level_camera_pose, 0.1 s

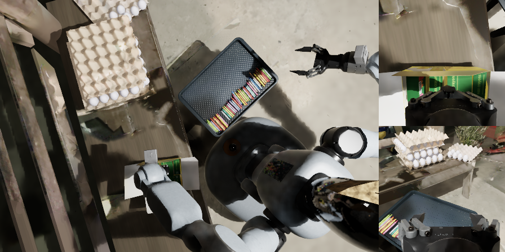R 415 997 310, -80 57 20, 25 2 97, 85. L -125 1126 -127, 1 100 0, 99 -1 12, 0. Camera 1242, 0 100 5, 100 0 0
R604749328420557520525502597085 L469782218501600500599499512000

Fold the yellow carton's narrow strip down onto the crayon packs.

R604749328420557520526502597086 L455781217500600500599500513000
